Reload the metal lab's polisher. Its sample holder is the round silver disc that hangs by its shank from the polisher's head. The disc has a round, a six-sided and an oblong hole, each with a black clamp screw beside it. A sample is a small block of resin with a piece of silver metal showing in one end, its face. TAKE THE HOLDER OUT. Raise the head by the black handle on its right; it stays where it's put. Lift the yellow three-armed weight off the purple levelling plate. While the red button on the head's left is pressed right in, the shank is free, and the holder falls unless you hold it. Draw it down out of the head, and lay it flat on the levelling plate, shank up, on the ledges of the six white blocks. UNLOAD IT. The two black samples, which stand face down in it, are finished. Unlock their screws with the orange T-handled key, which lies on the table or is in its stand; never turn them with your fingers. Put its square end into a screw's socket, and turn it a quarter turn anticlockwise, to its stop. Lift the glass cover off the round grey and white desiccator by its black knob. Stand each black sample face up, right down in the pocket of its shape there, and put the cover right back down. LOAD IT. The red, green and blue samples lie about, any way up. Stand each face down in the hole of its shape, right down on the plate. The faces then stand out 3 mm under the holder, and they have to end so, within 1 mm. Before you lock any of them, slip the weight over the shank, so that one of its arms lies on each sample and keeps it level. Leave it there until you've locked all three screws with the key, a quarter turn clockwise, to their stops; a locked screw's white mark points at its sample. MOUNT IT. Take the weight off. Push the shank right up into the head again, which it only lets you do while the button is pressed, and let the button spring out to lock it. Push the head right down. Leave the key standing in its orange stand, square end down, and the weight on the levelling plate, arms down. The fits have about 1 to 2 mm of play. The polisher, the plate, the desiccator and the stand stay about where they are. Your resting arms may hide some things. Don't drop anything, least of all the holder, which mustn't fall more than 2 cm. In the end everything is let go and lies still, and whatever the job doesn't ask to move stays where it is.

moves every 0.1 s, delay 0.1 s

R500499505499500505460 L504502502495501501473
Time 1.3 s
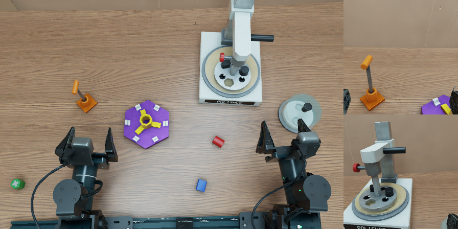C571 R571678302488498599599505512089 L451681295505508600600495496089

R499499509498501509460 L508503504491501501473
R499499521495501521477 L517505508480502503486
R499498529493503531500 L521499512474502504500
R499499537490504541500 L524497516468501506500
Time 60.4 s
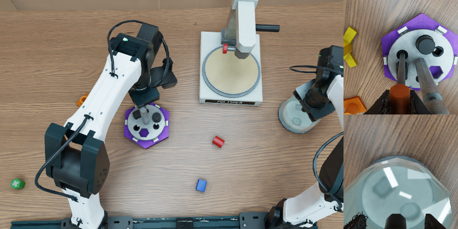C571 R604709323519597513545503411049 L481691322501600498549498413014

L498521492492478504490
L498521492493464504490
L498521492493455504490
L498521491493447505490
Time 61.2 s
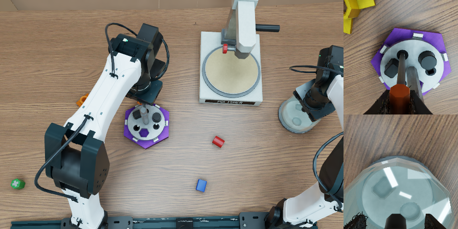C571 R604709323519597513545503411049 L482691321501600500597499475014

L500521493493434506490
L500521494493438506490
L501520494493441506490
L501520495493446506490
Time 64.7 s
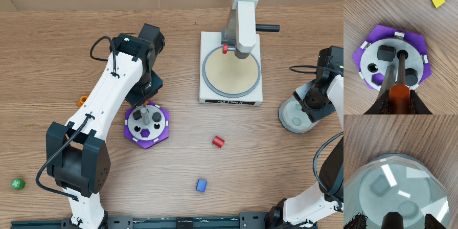C571 R603709322519598512545502411049 L483691322499600500573501568014

R501497502 L500520496493497503490
R501497502 L500520496493497503490
R501498501 L500520496493497503490
L500520496493497503490
L500520496492497503490
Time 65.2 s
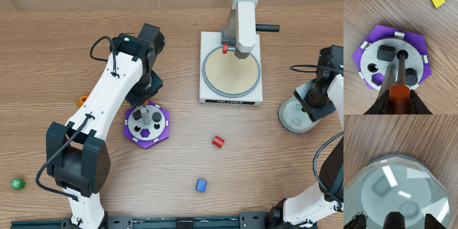C571 R604709322519597512545502411049 L483691322499600500573501568014

L500520496493497503490
R501499500500500500460 L500517496494500503490
R501499500500500500460 L500515497495503502490
R500499501500500500472 L500507498497509501490
R500500501500500500477 L499500498499514500490
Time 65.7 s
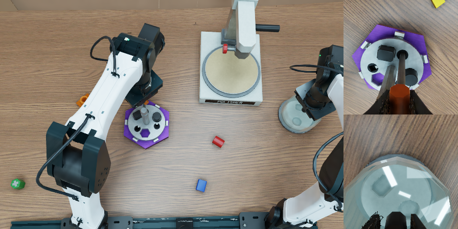C571 R604708322519598512545502411023 L483691322499600500574501567014

R500500501500500500477 L500490502499515500490
R501499501500500500477 L501480505500514500490
L500471503501510499490
L500470502501507499490
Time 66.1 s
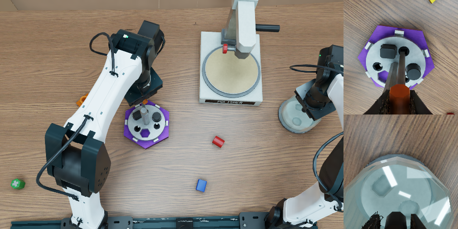C571 R604708322519598512545502411023 L482685321499600500582501558014

R501488504504500499490 L494475487501505500490
R501476506508500498490 L489478475502504500490
R501471507510499497490 L480483451501505500490
R501466507511500497490 L474483436502506500490
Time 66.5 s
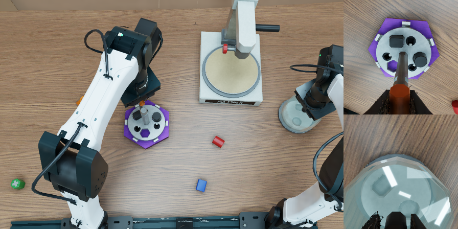C571 R604707323519597513545503411023 L479680312499600497583503555014

R502460502510500497490 L473486427503509499490
R503458498508500498490 L473491426503512499490
R507463484506500498490 L479495435502521499490
R510469473505499497490 L485497443502529499490
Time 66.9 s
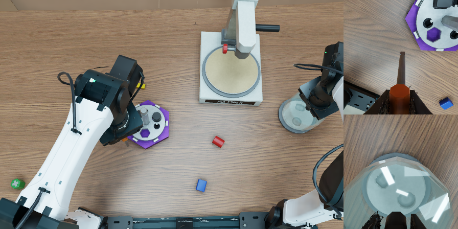C571 R603699320520597516545505411023 L470676287500600500588500548014

R515481452503499498490 L496499464501540500490
R515496433499498499490 L504500482500547500490
R514507423496498500490 L514501507499552501490
R512509424496496500490 L520502521499555501490
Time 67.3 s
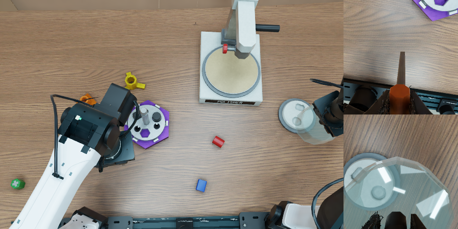C571 R610696301521597515542505409023 L470676277501600500600499509014

R509512437497495500490 L527501537500557501490
R507516448497494500490 L530497546502558499490
R502522468498493501490 L530495547503558499490
R500524483500493501490 L529495547503559499490
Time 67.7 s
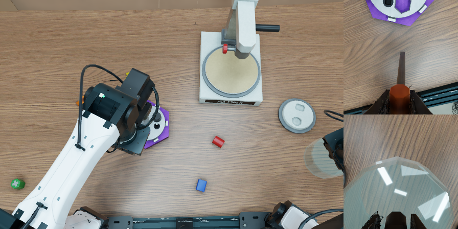C571 R613701282520597510541500409023 L478677289500600498590499457014

R498522495501494500490 L528496544503559499490
R497520497501496500490 L527496542502559500490
R496517498 L525498537502559500490
R497516498 L523499533502558500490
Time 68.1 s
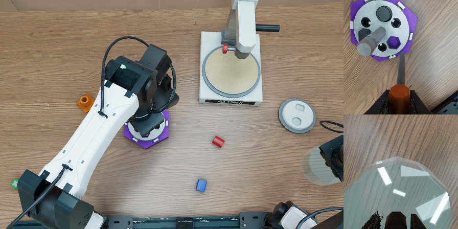C571 R613707281520597511545501410023 L486677303501600499554499416014

R496515498500498502490 L517505524502549500490
R496514498499498502490 L514511518502541500490
R496511498 L510518512501529500490
R496508498 L507524507500519501490
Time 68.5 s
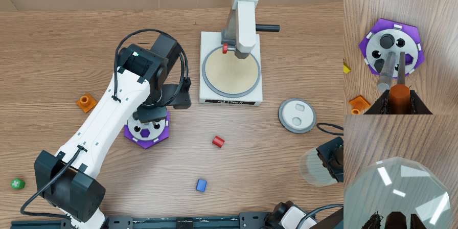C571 R613710281519598510545500411023 L489679309502600501516501401014

R497506499 L503525501498511502490
R497506499 L501522498497507502490
R497506499 L501514500498505501490
R497506498 L501509500499504501490
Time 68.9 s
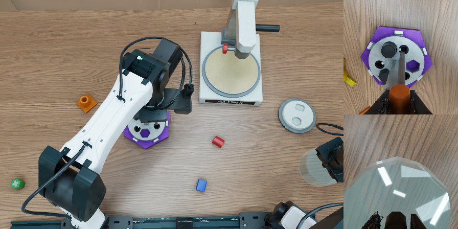C571 R613710281519598510545500411023 L489685309501600500508500400014

R497505498 L502506501499503501490
R497505499 L502505501
R497505499 L502504501
R497505499 L502504501
R498505499 L502504501
R498505499 L502504501
R497505499 L502504501
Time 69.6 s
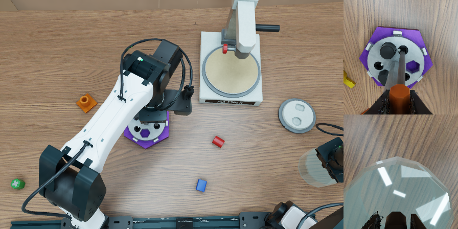C571 R613710280519598510545500411023 L490685309501600500507500400014

R497505499 L501503501
R497505499
R497505499
R497505499
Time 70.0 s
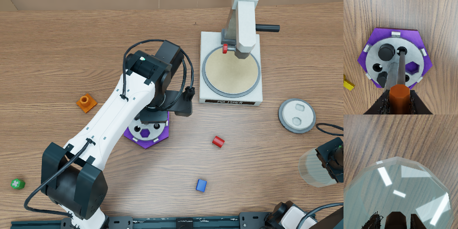C571 R613710281519598510545500411023 L490686309501600499506499400014

R497504499
R497504498
R497504498
R497504498
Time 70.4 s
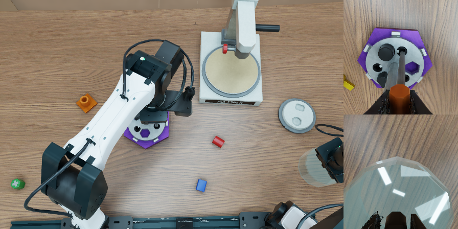C571 R613710281520597511546500411023 L490686309501600499506499400014

R497504499
R497504499
R497504498
R498504498
R498504498 L500501501
R497504499 L500503501
R497504499 L500503500
R497504498 L499503498
R498504498 L498503497
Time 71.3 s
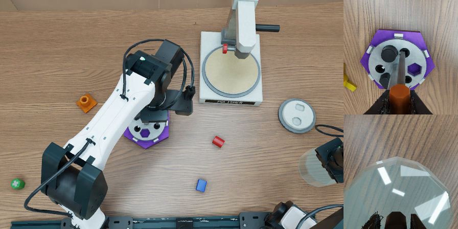C571 R613710281520597511546500411023 L490686310501600500506500400014

R498504498 L498503498
R497504499 L498503498
R497504499 L498503498
R497504499 L498503498
R498504498 L499503498
R498504498 L499503497
R497504498 L499503498
R497504499 L498503498
R497504499 L499503498
R497504498 L499503498
R498504498 L499503498
R498504498 L499503498
R497504498 L499503498
R497504499 L499502498
R497504499 L499501499
R497504498
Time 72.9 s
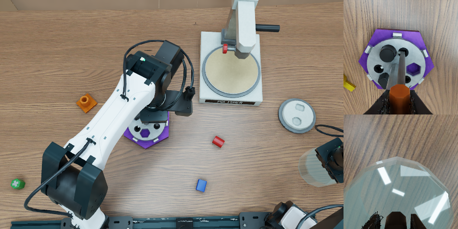C571 R613710281520597511546500411023 L490687310501600500506500400014

R498504498
R498504498 L499504499
R497504499 L499507499
R497504499 L499506499
R497504498 L499505499
R498504498 L500506500
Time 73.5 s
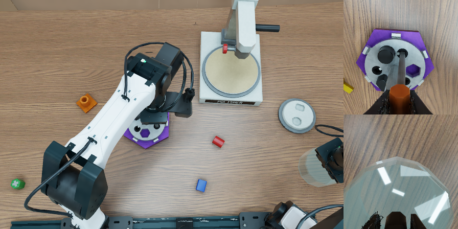C571 R613710281520597511546500411023 L490689310501600499506499400014

R498504498 L500505500
R497504499
R497504499
R497504498
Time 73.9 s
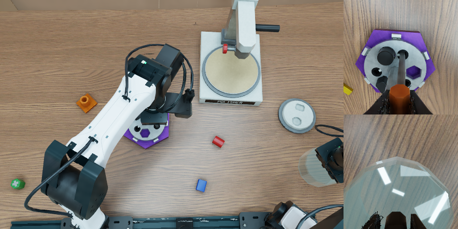C571 R613710281520597511546501411023 L490690310501600499506499400014

R498504498
R498504498
R497504499
R497504499
R497504498
R497504498 L498510496496500502490
R497504498 L496521492492500504490
R497504498 L496520492493489504490
R497504498 L496519492494478504490
R497504499 L497519492494465505490
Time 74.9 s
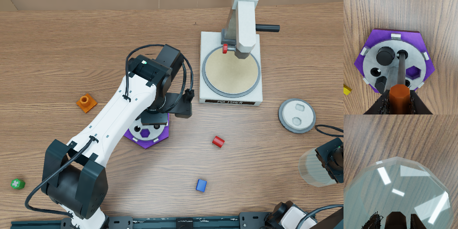C571 R613710281520597511546501411023 L490691310501600499512499401014

R497504498 L497519491494456505490
R498504498 L497519492494448506490
R498504498 L497519492494442505490
R497504499 L498519492494438505490
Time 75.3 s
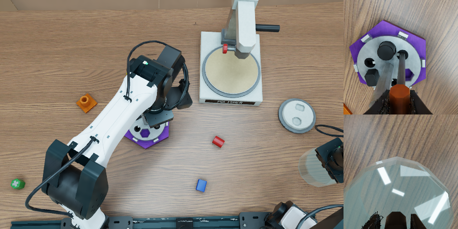C571 R613710281520597511546501411023 L490691309500600500553500415014

R497504499 L498518492494435506490
R497504498 L499518493494435506490
R498504498 L499518494494435506490
R497504498 L499518494495438505490
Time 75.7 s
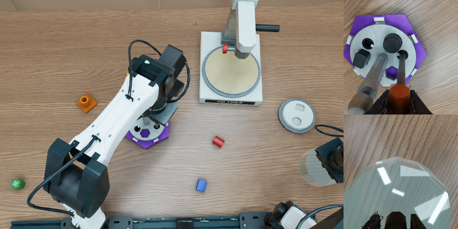C571 R613710281520597511546501411023 L491691309499600500592501460014

R497504499 L499518494495441505490
R497504499 L499518493494446505490
R497504498 L499518494494451505490
R498504498 L500518494494465504490
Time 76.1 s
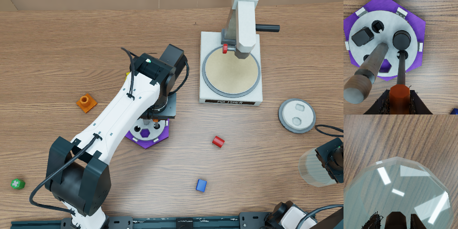C571 R613710281520597511546501411023 L492691309498600500599502511014

R498504498 L499518494494478504490
R497504498 L499518493493488503490
R497504499 L499518493493492503490
R497504499 L499518493492493503490
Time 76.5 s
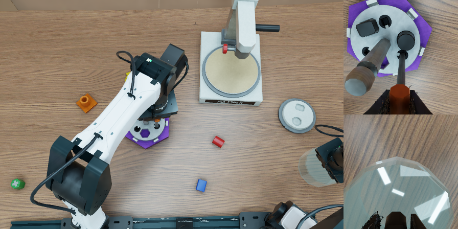C571 R613710281520597511546501411023 L492691309498600500597502524014

R497504498 L498518493492493503490
R498504498 L499518493493494503490
R498504498 L499518493493494503490
R497504499 L498518493493494503490
R497504499500500502517 L498517493493496503490
R497504498500500502517 L498515494494498502490
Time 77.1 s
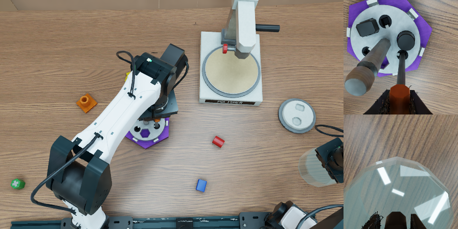C571 R613710281520597511546501411025 L492691309497600500597502525014

R497503499500500502514 L498511496495504501490
L498508497496509500490
R503487503502501498500 L497502498498512499490
R507474506504500496500 L498496500499514498490
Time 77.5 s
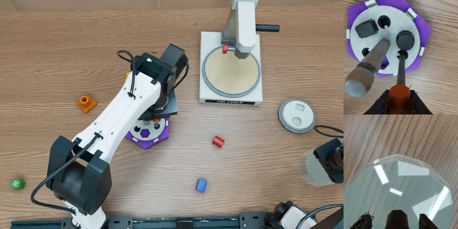C571 R612711280518598511546501411039 L492691309498600500598502519014

R507462506504500495500 L500489502499512498490
R508454507504500495500 L501482505499509498490
R505468503501500498500 L502473507500505497490
R502484499498500500500 L501468506501502497490
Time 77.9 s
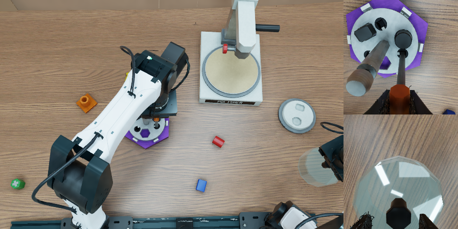C571 R613701281520597513546503411039 L492688309497600498600503508014

R500493498 L488469508502501497490
R502494500 L476471511502500497490
R504493502 L452477514502501498490
R504493502 L437479516503502498490
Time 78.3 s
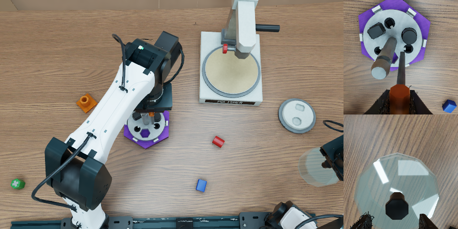C571 R612701280519598511547501412039 L486682311499600496600501509014

R504493502 L422481516505504499490
R504493502 L403481518507504505490
R504493502 L388485520508505511490
R503494501 L381490520507506516490
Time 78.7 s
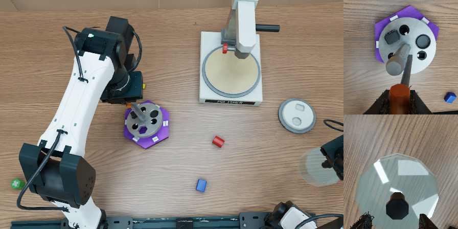C571 R612700281519598512547502412039 L470677316519598497598481508015

R502497500 L383494525507510522490
R501499499 L388500526504512525490
R501499499 L425506526500515518490
L459503527501517509490
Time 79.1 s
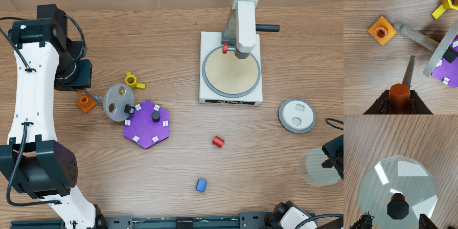C571 R613700281519597512547501411039 L436678325503600502600497503015

L482506520501514504490
L490512514500509502490
L492511506499505501490
L493509503
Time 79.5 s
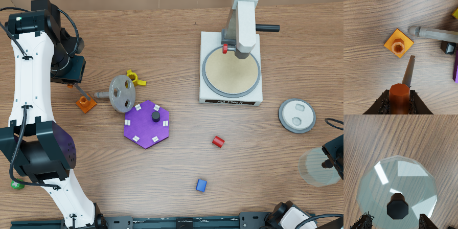C571 R613700281519597511546501411039 L434682331501600501599499490014

L494505500
L494502499
L494499499
L494499499
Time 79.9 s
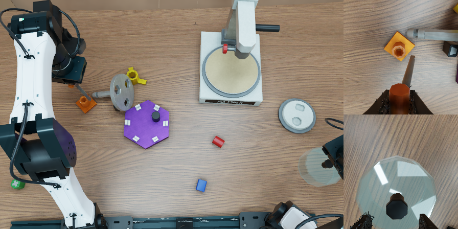C571 R613700281520597511546501411039 L434684331502600501599499488014

L494499499
L494499499
L494499499
L494499499
L494499499
L496499500
hold
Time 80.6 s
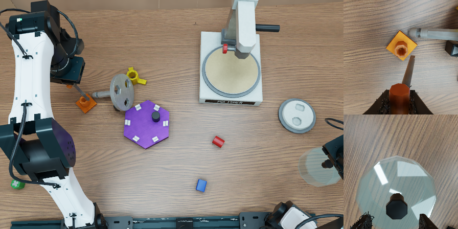C571 R613700281520597511546501411039 L433684331501600501599499489014

hold
hold
L499490502501500501490
L499482504503500501490
L500473504505500501490
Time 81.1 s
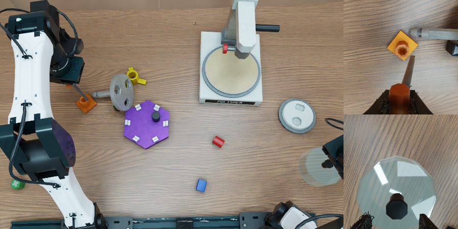C571 R613700281520597511546501411039 L432683331501600501599499489014

L500467502506500501490
L501471500506500503490
L500474501508500505490
L500485500507500508490
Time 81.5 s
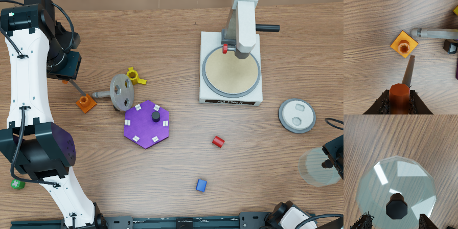C571 R613700281520597511546501411039 L432677331499600503599501489014

L500490500506499510490
L502498498505500511490
L503504498504499510490
L502508496503499508490
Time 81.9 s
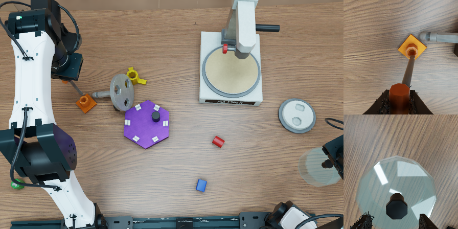C571 R613700281520597511546501411039 L431681332490599505599511488014

L502508496504498506490
L502504495503499503490
L503501494503499502490
L504493496504499501490
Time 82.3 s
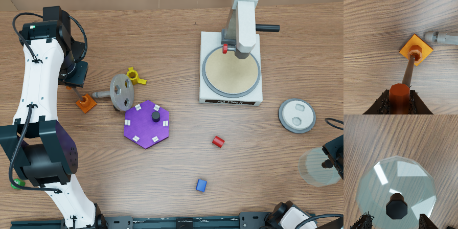C571 R613700281520597511546501411039 L431688331486599504598514488014

L503490496503499502490
L503488497504499502490
L503487498504499502490
L503487498504499502490
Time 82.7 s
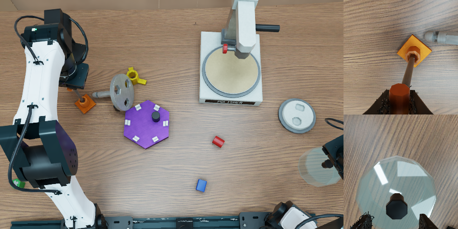C571 R613700281520597511546501411039 L431690331486599504598514488014

L503486499504499501490
L503485498504499501490
L503485499504499502490
L503485499504499502490
L503485499504499501490
L503485499504499501490
L503485499504499501490
L503485499504499501490
L503485499504499501490
L503486499504500501490
L503489500503500501490
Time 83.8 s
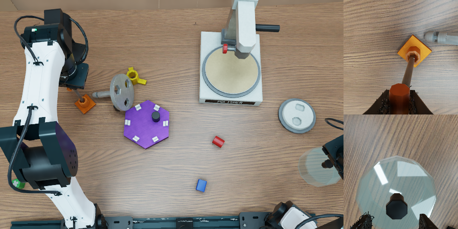C571 R613700281520597511546501411039 L432687331486599506598515489014

L502495499
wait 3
L500501499
L500503498
L500503498
L500502497
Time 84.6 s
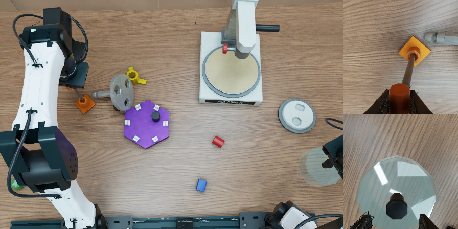C571 R613700281520597511546501411039 L432687330485599507598516489014

hold
hold
hold
hold
hold
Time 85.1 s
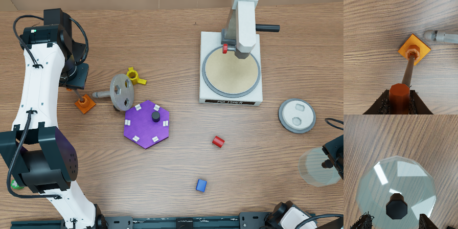C571 R613700281520597511546501411039 L432687330485599506598516489014

hold
hold
hold
L500503500
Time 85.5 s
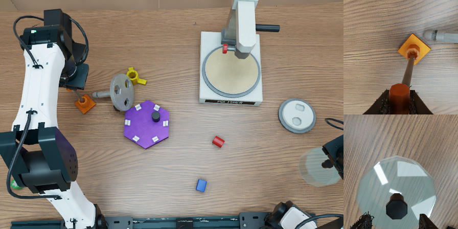C571 R613700281520597511546501411039 L432687330485599507598516489014

L500506500
L500507499
L500507499
L500507500
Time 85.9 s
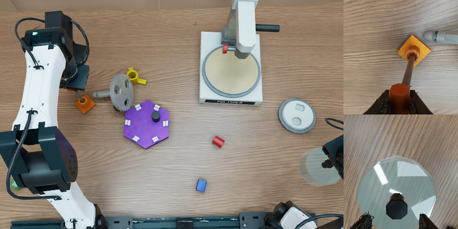C571 R613700281520597511546501411039 L432689330485599507598516489014

L500506500
L500506500
L500508500
L500507499
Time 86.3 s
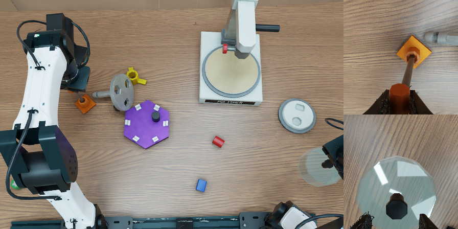C571 R613700281520597511546501411039 L432691330485599507598516489014

L500507499
L500507500
L500505500
L500503500
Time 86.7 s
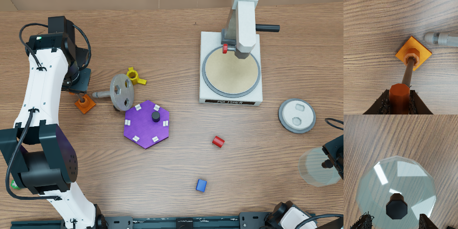C571 R613700281520597511546501411039 L432693330485599507598516489014

hold
hold
hold
L500501500499500500524
L500501500499500500524
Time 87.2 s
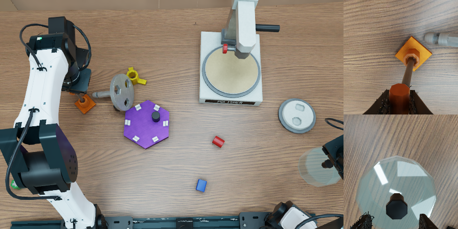C571 R613700281520597511546501411039 L432693330485599507598516489019

L500501500499500500519
hold
hold
hold
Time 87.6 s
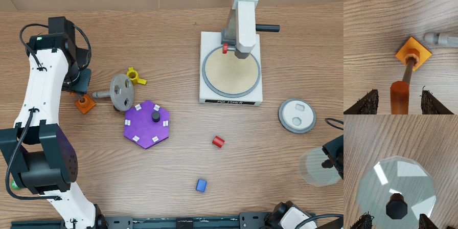C571 R613700281520597511546501411039 L432693330485599507598516489037

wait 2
L500491503501500500500
L501481506503500500500
L508472508504500500500
L515469508503501500500
L532477512501503500511
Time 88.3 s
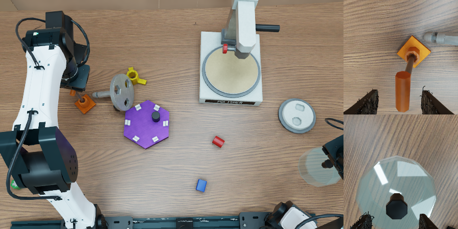C571 R613700281520597511546501411039 L434685330485599508598516489037

L544488517500505500511
L560507519496511500505
L568521517492515500500
L572526507489522502500
